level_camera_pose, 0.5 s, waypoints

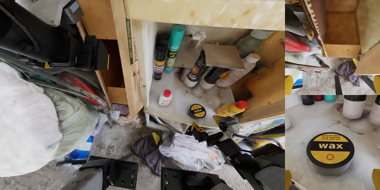R 256 421 93, -25 32 91, 96 -3 27, 92. L -158 152 182, 6 89 46, 99 -1 -11, 93. Camera 454, -5 87 49, 100 6 0
R564605273475532591596497527092 L461538296506589546599499489093

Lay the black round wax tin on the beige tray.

R562602275475524594597498526093
